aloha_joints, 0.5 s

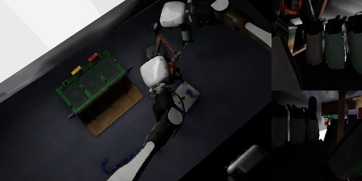R joints -32 -80 120 -78 39 32, 557 -218 62, -30 55 -78, -91 -41 7, 95, tips 25 134 70, 27 12 78, 19 75 5, 35 73 -7, 50 72 -24. L joints 27 -97 70 112 54 -85, 463 -140 113, 9 -95 -31, 99 6 10, 25, tips 39 -103 65, 38 -53 68, 19 -76 8, 34 -74 -5, 46 -74 -24. Camera 274 178 1218, 17 -14 -97, -62 -78 0
[0.464, -1.698, 1.217, 1.950, 0.934, -1.489, 0.26, 0.039, -0.103, 0.065, 0.038, -0.053, 0.068, 0.019, -0.076, 0.008, 0.034, -0.074, -0.005, 0.046, -0.074, -0.024, -0.567, -1.389, 2.091, -1.369, 0.674, 0.552, 1.00, 0.025, 0.134, 0.070, 0.027, 0.012, 0.078, 0.019, 0.075, 0.005, 0.035, 0.073, -0.007, 0.050, 0.072, -0.024]

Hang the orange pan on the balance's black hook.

[0.477, -1.720, 1.237, 1.963, 0.943, -1.502, 0.00, 0.039, -0.103, 0.065, 0.038, -0.052, 0.068, 0.019, -0.076, 0.008, 0.034, -0.074, -0.005, 0.046, -0.074, -0.024, -0.567, -1.389, 2.091, -1.369, 0.674, 0.552, 1.00, 0.025, 0.134, 0.070, 0.027, 0.012, 0.078, 0.019, 0.075, 0.005, 0.035, 0.073, -0.007, 0.050, 0.072, -0.024]
